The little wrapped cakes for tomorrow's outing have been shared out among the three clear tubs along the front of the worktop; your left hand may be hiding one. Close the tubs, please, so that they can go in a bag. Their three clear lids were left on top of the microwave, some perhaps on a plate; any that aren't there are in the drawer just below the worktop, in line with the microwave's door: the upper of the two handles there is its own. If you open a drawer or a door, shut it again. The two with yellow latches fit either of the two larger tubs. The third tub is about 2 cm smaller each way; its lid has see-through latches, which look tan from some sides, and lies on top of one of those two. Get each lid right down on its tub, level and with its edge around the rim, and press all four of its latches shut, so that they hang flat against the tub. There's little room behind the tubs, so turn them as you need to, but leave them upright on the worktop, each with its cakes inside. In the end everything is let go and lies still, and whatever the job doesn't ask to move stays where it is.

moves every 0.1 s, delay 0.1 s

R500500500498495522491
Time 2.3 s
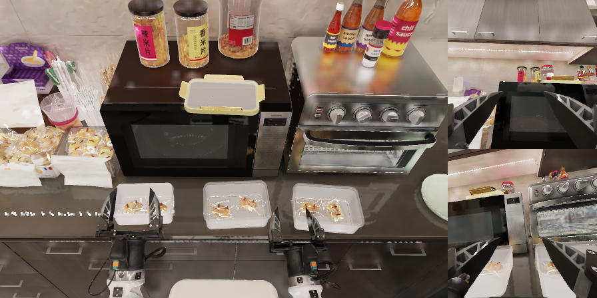C548 R547683361494478597599512509076e542694218 L449652356500452588600497499076e442693218

R500500500497490545491
R501499500496489552485
R501499500496489551489
R501497500497489551485
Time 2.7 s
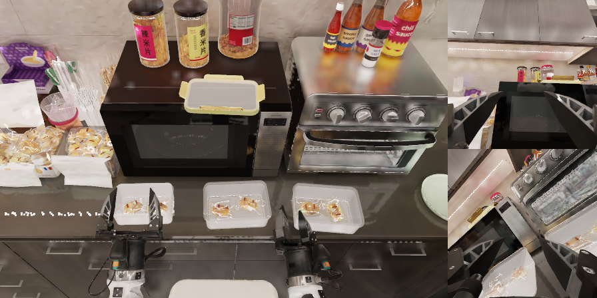C548 R547684361493479598563575520059e539693218 L449652356500452588600497499076e442693218

R502498500497489552489e492499502
R500479503495488528492e515505503
R494462507494485502500
R496444508498484494500
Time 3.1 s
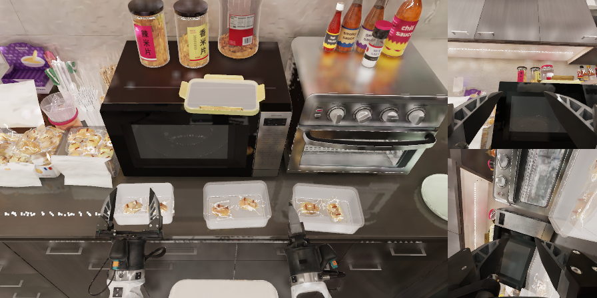C548 R545677362483483597522596520047e539695222 L449652356500452588600497499076e442693218

R497445507498484495500
R497447508497485496500
R495449509497486496500
R490452511497489497494
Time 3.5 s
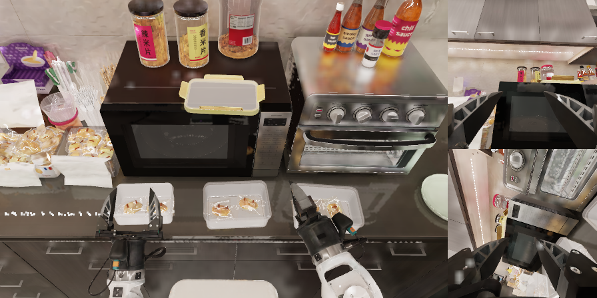C548 R543658365460491591522596518047e550700238 L449652356500452588600497499076e442693218

R486457513496492498494e533503555
R478462515495494500494e527498553
R473468517494496501500
R469475518494499503500
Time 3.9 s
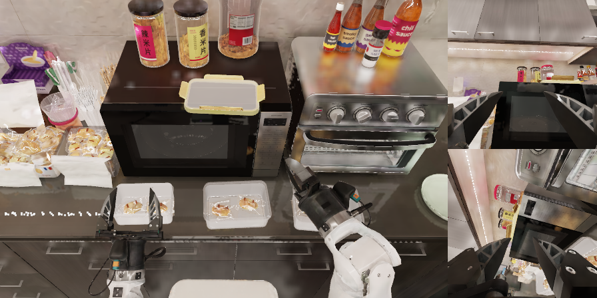C548 R534642373453500588519598510040e557701260 L449652356500452588600497499076e442693218

R469481517494501504500
R472486514495501504500
R472488515495502504500
R470490517493504504500
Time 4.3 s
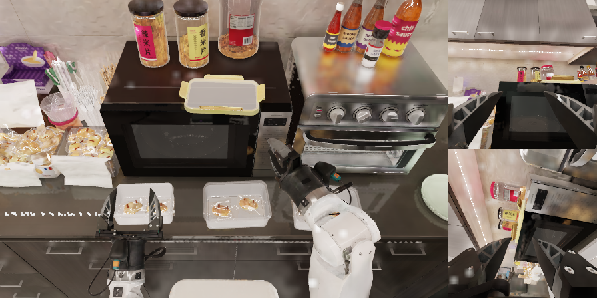C548 R523637380457505590513599500040e552698274 L449652356500452588600497499076e442693218

R467490516494504504500
R467489515494504504500
R468491516493504504500
R470490515494503504500
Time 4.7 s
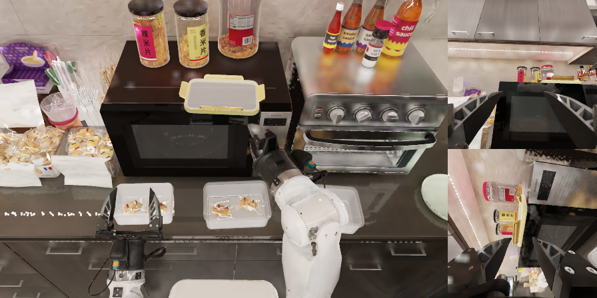C548 R513634386462511592507599491040e544694283 L449652356500452588600497499076e442693218

R480494509497501503500
R484495507497501502494
R486496509496503502494e498491513
R484494508497502502500e500491513
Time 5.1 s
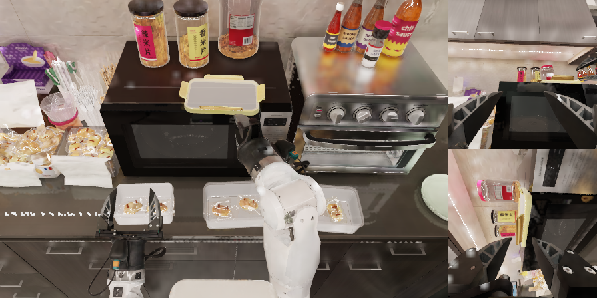C548 R506632390464514592502599486035e538690289 L449652356500452588600497499076e442693218

R488497506
R491498505498501501500
R493498504
R493498503499501501500e504495508
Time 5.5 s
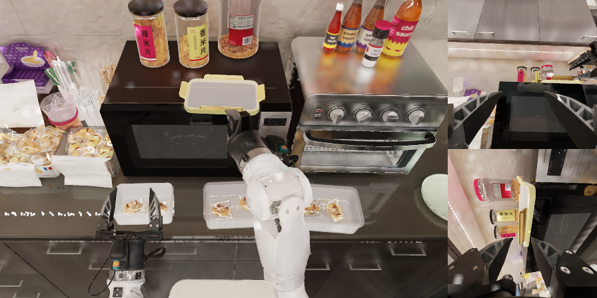C548 R502631392466516593501599483034e538688292 L449652356500452588600497499076e442693218

R493498503498501501500e507495508
R493498504
R493498503499501501500
R496500502
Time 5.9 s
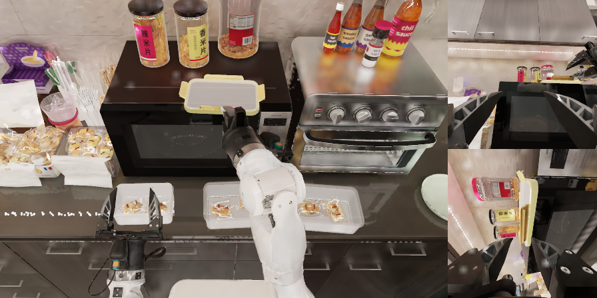C548 R500630394467518593499598481034e539686295 L449652356500452588600497499076e442693218

R498499500e503499503
Re505499503
hold
hold
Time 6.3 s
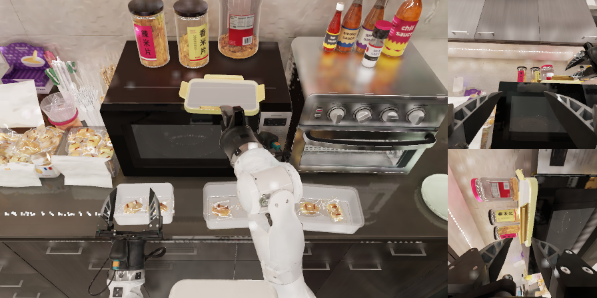C548 R499630394467518593499598481034e539685296 L449652356500452588600497499076e442693218

hold
R499504510496500500500
R498508520492500500500
R500506522492500500500
R501503518495500500500e505487515
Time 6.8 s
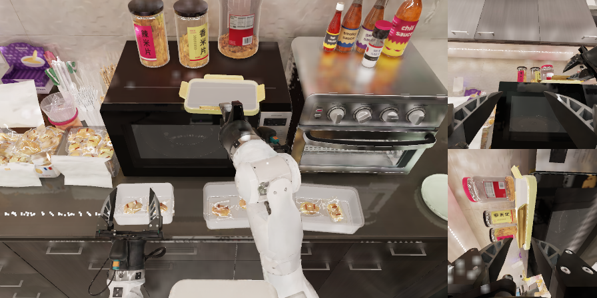C548 R499632400467526591498596472034e539681300 L449652356500452588600497499076e442693218

R501502515496500500500e508490512
R501502514497500500500
R500504507498500500483
R501508501500500500483
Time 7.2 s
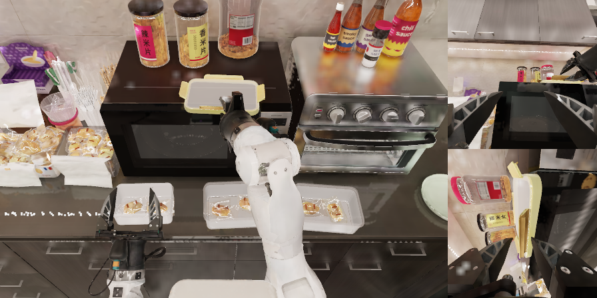C548 R499633405467529590498595469027e540679303 L449652356500452588600497499076e442693218

R500507498500500500474
R500504499500500500482e505502500
R500502500500500500494e505500501
hold
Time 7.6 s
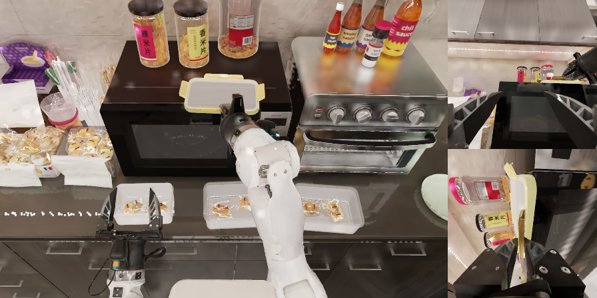C548 R499634404467528590498595470006e541679302 L449652356500452588600497499076e442693218

hold
hold
R501494499507500499496
R501487498515500499496
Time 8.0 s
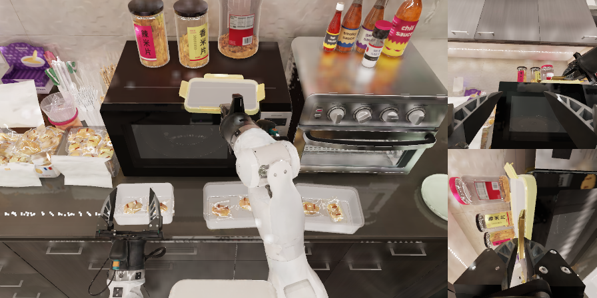C548 R499632404467522592499597477006e542681301 L449652356500452588600497499076e442693218

R501484497518500499496
R500485497517500499496
R500484496518500499496
R500484495518500499496
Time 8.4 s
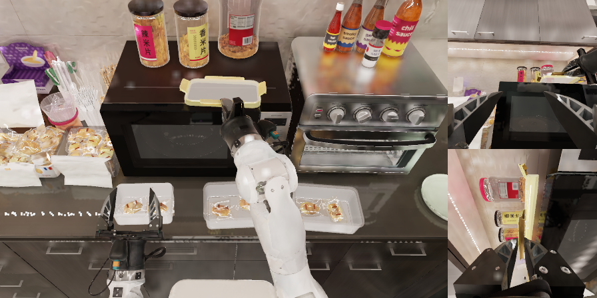C548 R499626403467500595500600500006e546686296 L449652356500452588600497499076e442693218

R500485495518500499496
R500485495518500499496
R499486494517500499496
R499486494517500499496
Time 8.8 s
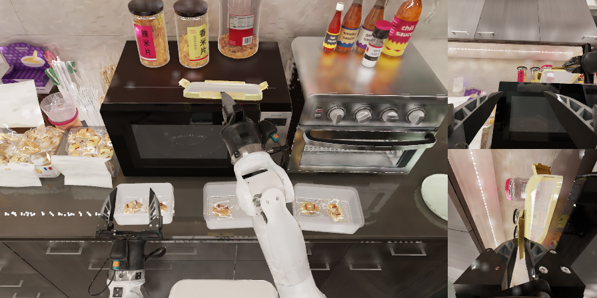C548 R500619401468476591502596526006e549690291 L449652356500452588600497499076e442693218

R499486494518500499496
R500487495518500499496
R499494497510500499496
Re496501498
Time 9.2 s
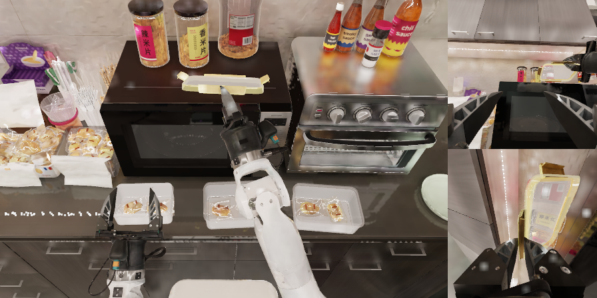C548 R499614399467457584503588547006e552691289 L449652356500452588600497499076e442693218

Re495501498
hold
R501498500
hold
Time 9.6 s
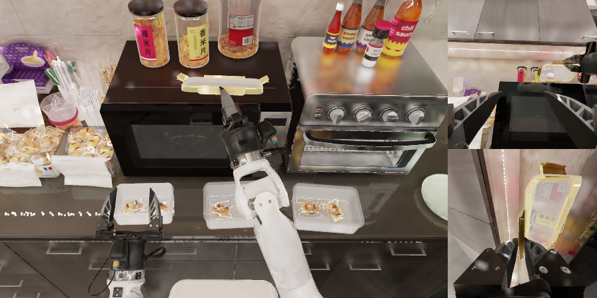C548 R499614399467457584503588547006e552692287 L449652356500452588600497499076e442693218

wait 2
R503499485502500501496 L506502501497502500500
R506499470504500501496 L511505503495505500500
R507500463505500500496 L514505503494506500500
R504500476504500500496 L509503502496504500500
R503500476504500500496 L510502501496504500500
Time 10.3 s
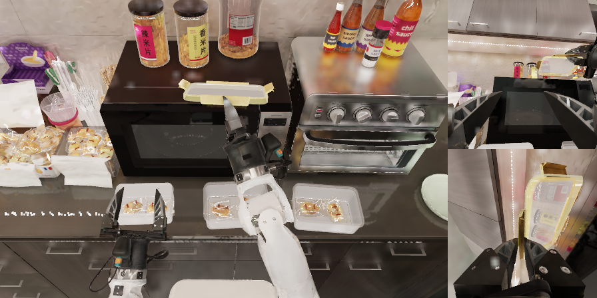C548 R501614388467452581503585552006e555696280 L453654357505459591600497493076e440692218

R505501469504500500496 L513505502494505500500
R506500463505499500496 L515504502494506500500
R504500476503500500496 L509502501496504500500
R504500476503500500496e502506479 L509502502496503500500
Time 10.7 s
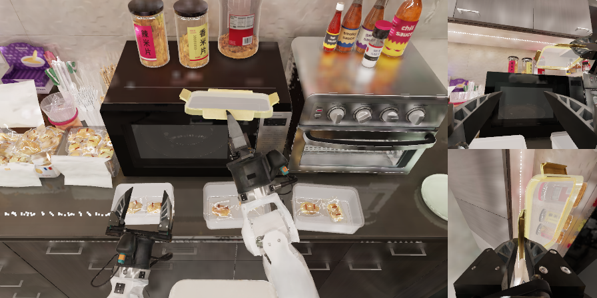C548 R503614377467447578503582557005e558699271 L457656358511466593599496487076e438692218

R505500468504500501496e505507472 L512505503495505500500
R508501463505500501496 L515504503494506499500
R504501476503500500496 L509501502496503500500
R507504478503500500496 L511500501496504500500
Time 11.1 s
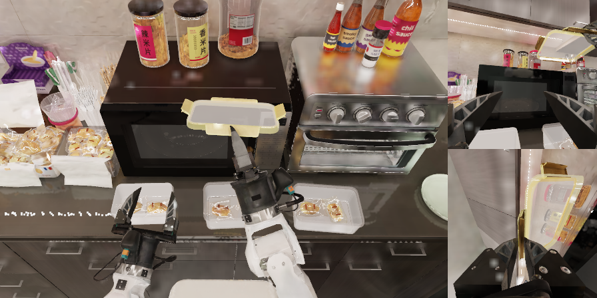C548 R505614365467443575503579561005e561700261 L462658359516473595598495482076e437692219

R512506472504500500496 L515505503494506500500
R512508474503500500496 L514503503495506500500
R517513483 L514503503494506500500
R524520488 L516504503493506500500
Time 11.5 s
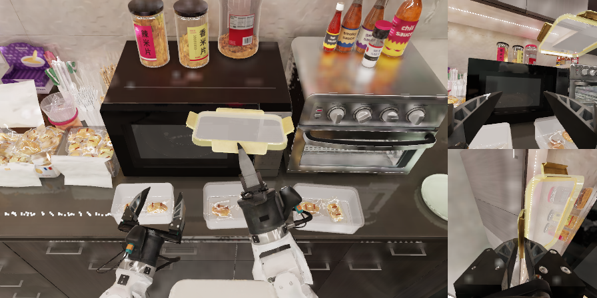C548 R510617355467439572502576565005e567700251 L467661360524483596596493475076e436693221

R524521492501501500496 L514502502495506500500
R523521495e511494473 L513503502495506499500
R526524499e510493475 L513504503494505500500
R528527501 L514503503494505500500
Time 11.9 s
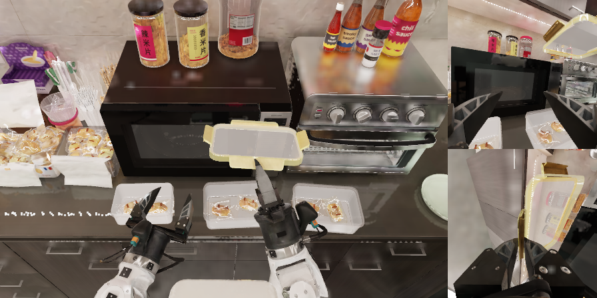C548 R520626353468438571502575566005e573698240 L473663361531491595594490468076e434695225

R518518501 L509501502497504500500
R517518501 L509501502497504500500
R522521499 L512505503494505500500
R528528501 L514504503494506500500
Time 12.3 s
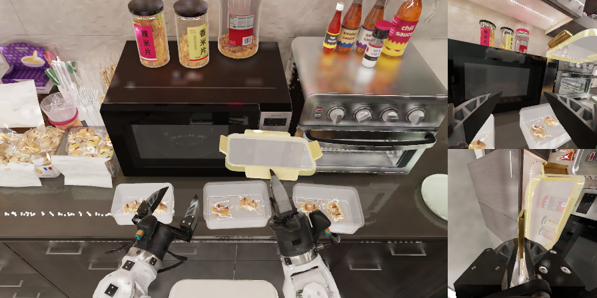C548 R529634352468438571502575566005e576695234 L477665362537498593592487463076e434696229

R518518501 L509502502497504500500
R518518501498501499496 L509503502496503500500
R522521499 L513505502494505500500
R528528501 L514503503494506499500
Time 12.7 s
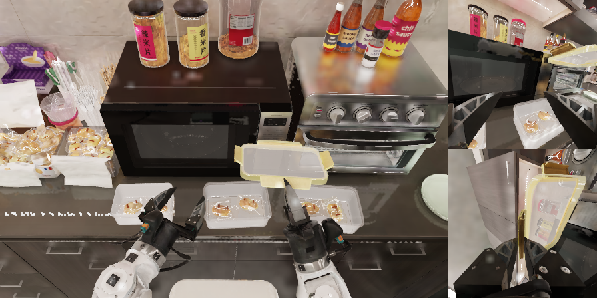C548 R537642352468439572503575566005e579692229 L482666363543505590589485458076e434698234

R518518501 L509503502496504499500
R518518501 L509503502496503500500
R522521499 L512505503494505500500
R528528500 L514504504494505499500
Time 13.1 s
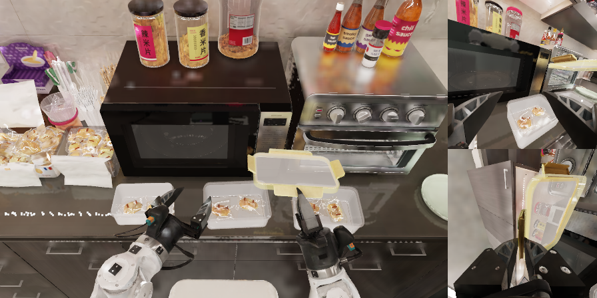C548 R546650351468439572503576565005e582690226 L486668364549512586587481454076e434699240

R518518500 L509503502497503500500
R518517501e499499497 L509503502496504500500e495501512
R523520499e500499498 L511505503494505500500e493501518
R530527501 L513505504494505500500
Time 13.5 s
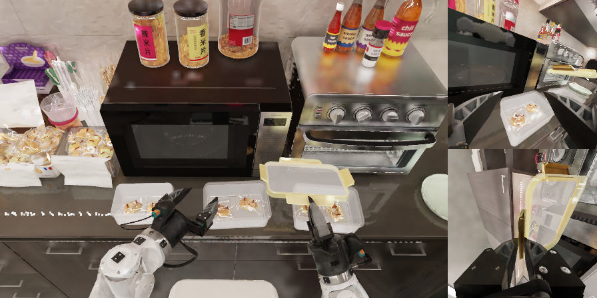C548 R555659351468439572503576565005e583689225 L491670365555518582583477449076e434700246

R519518501 L509504502496503500500
R518517501 L508503502496503500500
R522520499 L512505503494505500500e493499518
R527524501 L513504504494505499500e490498521
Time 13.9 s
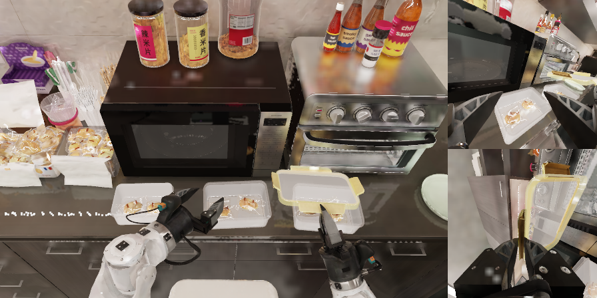C548 R563666350468439572503576565005e584689226 L495671365559523577580473447076e434701252

R519516501 L508504502496503500500
R515513501499501500496 L506503501497503500500
R514512500 L507503502497503500500e490497512
R514512500 L507502502497503500500e487495513
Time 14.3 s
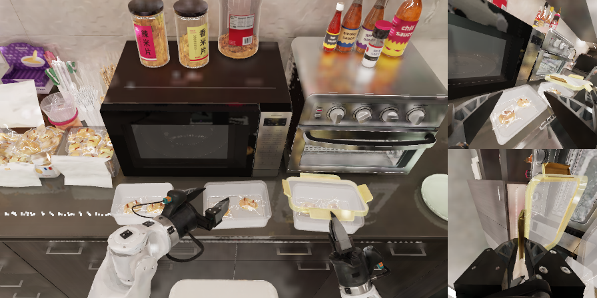C548 R569672350468440573503576564005e585688227 L499672366563527573577470444076e432700258

R511509500 L505503501498502501500
R509507500 L504503501498502501500
R508506501 L503503501e488495508
R507505501 L503501501499501500500e483493508
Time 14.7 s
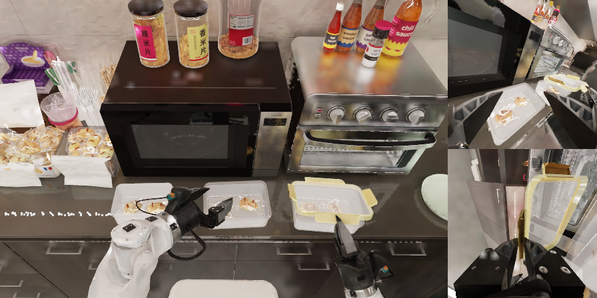C548 R573676350468440573503576564005e586688228 L500673366565529571576469443076e429699261

R506504500 L502502501498501500500
R506504500 L503501501
R506505501 L503501501499501500500e486493507
R504503501 L502501501e480490508
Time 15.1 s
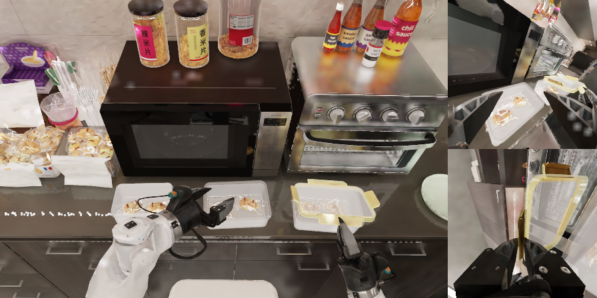C548 R576678350468440573504576564005e587689229 L502673367566530569575467443076e424697264

L499502501
hold
hold
hold
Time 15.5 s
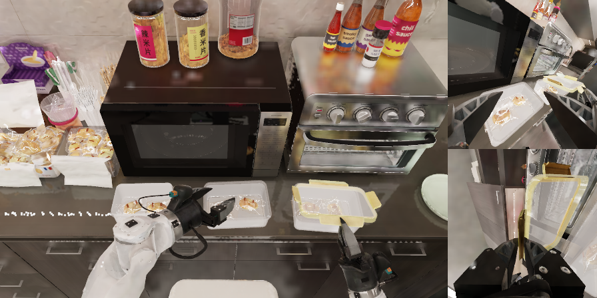C548 R576678350468440573504576564005e587689230 L502674367566531569575468443076e422695267

R500504508498500500496 L513500502497504501500
R501508516496500500496 L527501505494508503500
R501510511491500500496 L534500506493509503500
R501511502486500501496 L534502506493509503500e497482544
R500510496483500501496 L533503505493509504500e493477544
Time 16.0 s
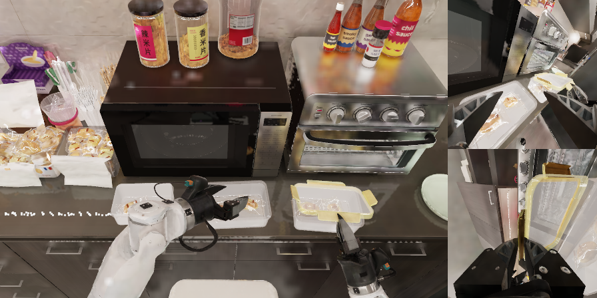C548 R576682354469449580503584554005e588687228 L514674368572539557569465437076e425692280

R500509495482500501496 L531505506493509504500
R499508495481500500496 L533504506493510504500
R499508495481500500496 L534503506492509504500e504472541
R499509495484500501496 L533503506493509504500
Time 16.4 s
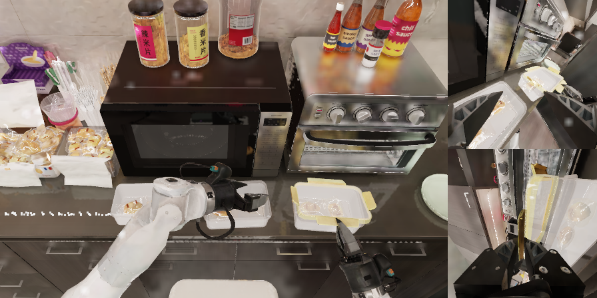C548 R576687353470475592501596526005e591680218 L530674371577549540561461431076e427681298

R499511496487500501496 L532505506493509504500
R499514497491500500496 L533504505493509503500e512468533
R500515498494499500496 L532502506493509503500e513466532
R501510504493500500496 L529505507495506503500
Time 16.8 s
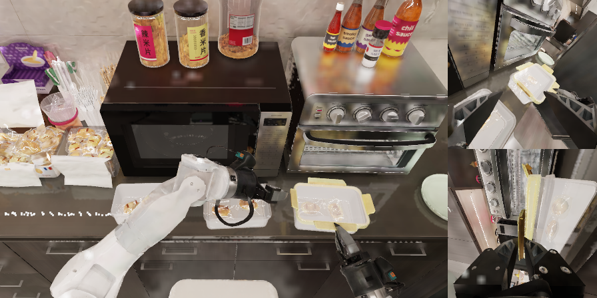C548 R576691352469485594500599516005e592677215 L541675372579555527554457428076e432671309

R501505510492500500496e500502503 L527506508497504502500
R500499512493500500496e501503506 L525507507e515482514
R501498513494500501496 L524505509e511480514
R502498508490498501496 L523507509
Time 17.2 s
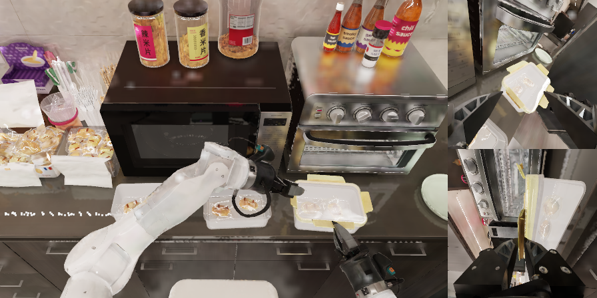C548 R576693357469498595499600502006e595675217 L553677376579557523553457427076e440663316

R503498503487496500496 L524507508
R506497500489490499496 L523505509
R510498500492485499496 L523504510e516480510
R517501502493484498496 L524505509e516477510
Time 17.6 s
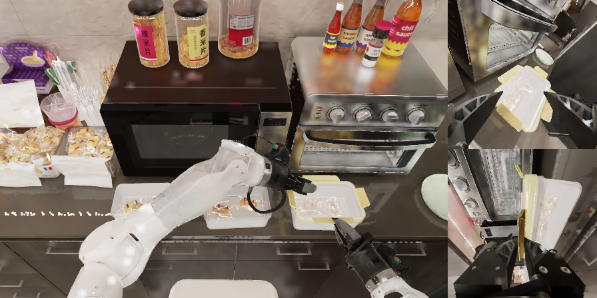C548 R577692357455510589500599488006e602670221 L562679379579557523552456427076e446659319

R518502502494483498496 L522506509
R518501503495484498496 L522507507
R516501504496487498496 L518504508
R513502504497490499496 L514503506
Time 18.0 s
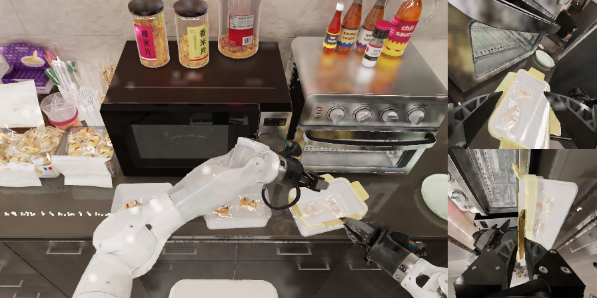C548 R583692357436517575506598482006e612662231 L570681383579557523553456427076e453653322

R508502503499495499496 L508502503e506488503
R505503502e510482509 L508501502e505487503
R501503500499499500496e510479507 L506502504
R501506498 L508503502
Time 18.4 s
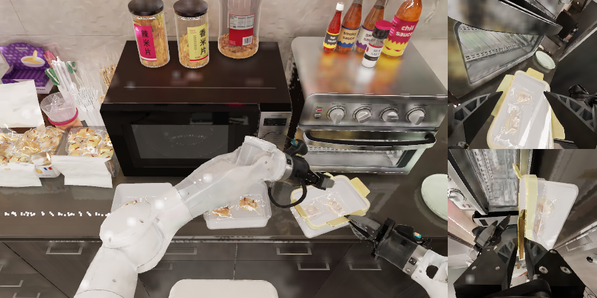C548 R585691359432518571507598482006e616657237 L573682384579557523553456427076e457649322

R501505498 L508501502
R501506498 L508501502
R501506498e506485506 L507501503
R501506499498499499496e507482508 L506501502
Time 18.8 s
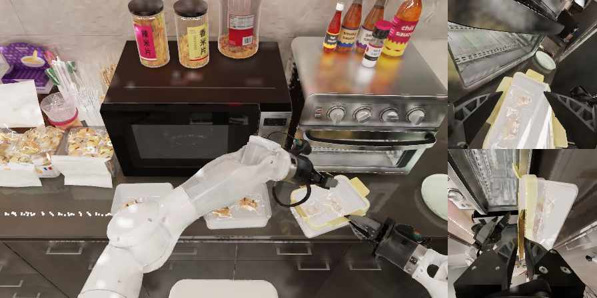C548 R585691359432518571507598482006e617654238 L576682385579557523553456427076e461648322

R501507498 L503500501e502493501
R501506498 Le500494502
R501506498
R501506498
